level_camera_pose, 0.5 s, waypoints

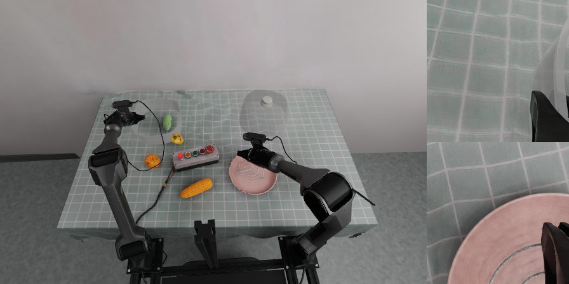R 150 824 455, 8 87 48, 97 4 -24, 4. L -397 832 676, -1 74 67, 100 -6 8, 6. Camera 884, -2 84 54, 100 2 0
R538706364508587548597504476004 L401708419499574567600494508006

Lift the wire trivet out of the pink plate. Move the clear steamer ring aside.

R524697374488591539583531454000 L401707419499574567600494508000
